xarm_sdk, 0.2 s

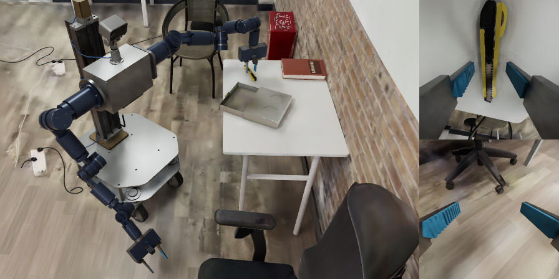R 636 -427 -452, 73 -3 -69, -4 -100 -1, 91. L 453 665 31, 0 -1 -100, -56 -83 1, 47. Base. Camera 1401 -1033 1351, -42 57 -70, 80 59 0
right.set_servo_cartesian([635.6, -427.0, -452.2, -179.6, -46.6, -2.6])
right.set_gripper_position(844)
left.set_servo_cartesian([452.5, 665.3, 31.0, 179.6, 0.0, -34.2])
left.set_gripper_position(438)
base.move(0.0, 0.0, 0.0)

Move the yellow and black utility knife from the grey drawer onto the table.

right.set_servo_cartesian([635.6, -427.0, -452.2, -179.6, -46.5, -2.6])
left.set_servo_cartesian([452.3, 665.4, 43.1, 179.7, 0.1, -34.2])
left.set_gripper_position(423)
